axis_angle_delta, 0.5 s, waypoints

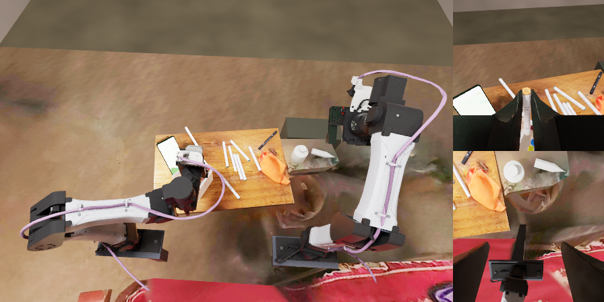R 276 -358 320, 49 0 -87, -1 -100 -1, 87. L 247 76 264, 100 -5 1, -5 -100 -3, 9. Camera -116 -26 954, 47 2 -88, 5 -100 1

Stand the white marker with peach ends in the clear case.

right position: 0.0 0.0 0.0
left position: 0.0 -0.3 -2.0; rotation: 0.92 0.40 0.02 1.4; gripper: 0.0
